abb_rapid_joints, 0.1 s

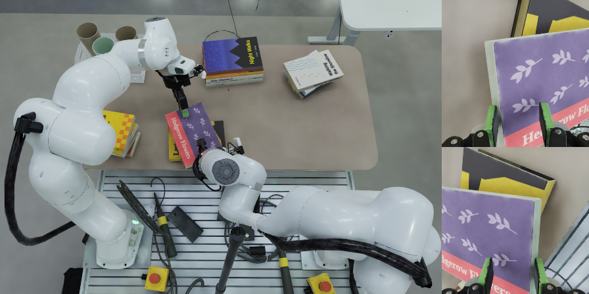R joints -1 -29 76 -146 9 160 137, 219 79 94, 49 20 -85, -78 -33 -53, 46. L joints -35 6 13 -119 -22 102 56, 399 156 97, -45 -19 -87, -81 -33 49, 46. Camera -215 16 1171, 40 0 -92, 0 -100 0
T_ROB_R: MoveAbsJ [-0.9,-28.6,75.9,-146.4,9.2,159.6,137.4], vmax, fine, tool0;
T_ROB_R: g_MoveTo 46.4;
T_ROB_L: MoveAbsJ [-34.6,6.0,13.1,-119.0,-21.6,101.8,55.6], vmax, fine, tool0;
T_ROB_L: g_MoveTo 46.2;

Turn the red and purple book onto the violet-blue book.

T_ROB_R: MoveAbsJ [-1.5,-28.9,75.7,-146.4,8.9,160.5,137.0], vmax, fine, tool0;
T_ROB_R: g_MoveTo 46.0;
T_ROB_L: MoveAbsJ [-35.0,5.7,12.7,-119.8,-22.2,101.0,55.0], vmax, fine, tool0;
T_ROB_L: g_MoveTo 45.8;
